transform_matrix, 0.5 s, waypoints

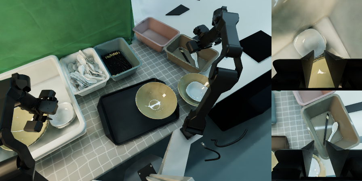R 328 -566 189, 36 -4 -93, -11 -99 0, 31. L 372 262 123, -6 -9 -99, -84 54 0, 28. Camera -27 27 745, 44 -25 -86, -49 -87 0
right matrix: 0.925 -0.110 0.365 0.328 -0.101 -0.994 -0.042 -0.566 0.367 0.002 -0.930 0.189; gripper: 0.031
left matrix: -0.537 -0.841 -0.057 0.372 -0.837 0.540 -0.090 0.262 0.107 -0.001 -0.994 0.123; gripper: 0.028

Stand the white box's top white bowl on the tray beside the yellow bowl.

right matrix: 0.924 -0.109 0.365 0.328 -0.101 -0.994 -0.041 -0.566 0.368 0.001 -0.930 0.189; gripper: 0.032
left matrix: -0.621 -0.783 -0.035 0.352 -0.784 0.621 0.011 0.271 0.013 0.034 -0.999 0.068
